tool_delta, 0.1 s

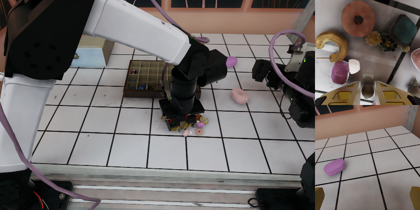R 358 367 501, 14 22 96, 98 11 -17, 93. L 58 456 351, 0 100 1, 97 0 25, 10. Camera 468, 0 72 69, 100 1 0

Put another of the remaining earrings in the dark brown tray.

R500500500500500500500 L501501464500500500498
